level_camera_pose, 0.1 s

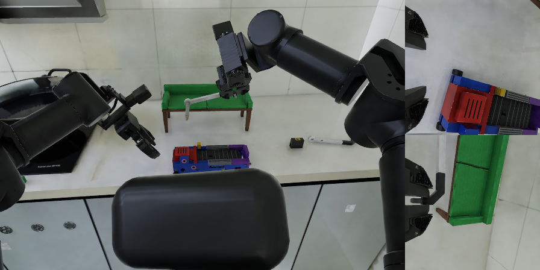R 104 337 753, 15 69 71, 97 -25 4, 12. L -159 513 686, 54 82 20, 34 0 -94, 55. Camera 562, 0 55 83, 100 0 0
R526584438515569571597475504012 L460628422554582520534500406055

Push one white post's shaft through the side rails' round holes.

R524590440515569571596474504000 L460628422554582520534500406056
